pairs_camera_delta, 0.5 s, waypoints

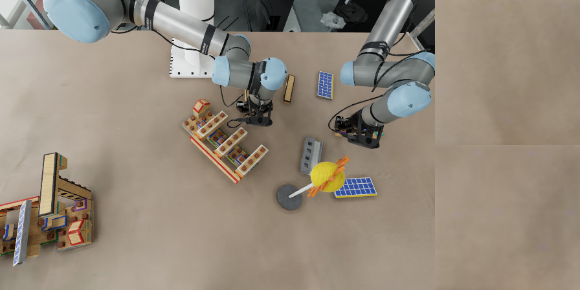R 134 -130 824, -4 18 98, -100 -6 -3, 32. L 497 -58 802, 3 19 98, -95 -29 9, 32. Camera 697, 5 -43 -90

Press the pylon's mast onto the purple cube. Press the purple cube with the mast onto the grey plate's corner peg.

R: position x=-1 y=+2 z=-1 rotation rx=+0.0 ry=-0.1 rz=+0.1 grip=-32 | L: position x=+0 y=+0 z=-1 rotation rx=-0.4 ry=-0.2 rz=+0.1 grip=-32
